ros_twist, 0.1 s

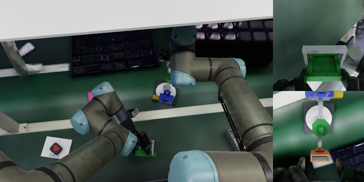R 591 -215 192, 28 -7 -96, 33 94 2, 64. L 240 -37 96, -64 -42 -64, -23 -69 68, 67. Camera 72 2 1024, 43 -5 -90, -11 -99 0

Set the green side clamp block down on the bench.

right_twist: {linear: {x: 0.000, y: 0.000, z: 0.000}, angular: {x: 0.00, y: 0.00, z: 0.00}}
right_gripper: {position: 0.064}
left_twist: {linear: {x: -0.019, y: 0.021, z: 0.023}, angular: {x: -0.49, y: -0.50, z: -0.20}}
left_gripper: {position: 0.057}
